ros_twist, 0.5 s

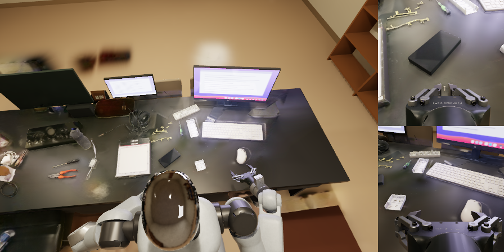R 302 -350 145, 79 19 -58, 25 -97 2, 102. L 362 75 10, 64 -23 -74, -33 -94 1, 16. Camera -104 -43 1278, 54 -4 -84, -10 -99 -2

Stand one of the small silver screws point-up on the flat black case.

right_twist: {linear: {x: 0.000, y: 0.000, z: 0.000}, angular: {x: 0.00, y: 0.00, z: 0.00}}
right_gripper: {position: 0.102}
left_twist: {linear: {x: -0.005, y: 0.001, z: 0.007}, angular: {x: -0.01, y: 0.00, z: 0.00}}
left_gripper: {position: 0.011}
